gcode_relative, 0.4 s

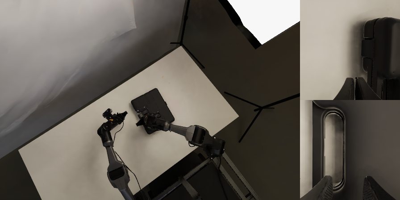R 415 -54 100, 29 -4 -96, -13 -99 0, 25. L 521 59 90, 20 -61 -77, -8 -79 61, 0. Camera 245 38 1342, 20 -14 -97, -58 -81 0

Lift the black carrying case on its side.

T1 G91 G1 X-6.5 Y21.6 Z1.1 A0.0 B0.0 C0.0 S24.9
T2 G91 G1 X-0.8 Y-1.5 Z1.1 A0.2 B-0.1 C-0.1 S0.0
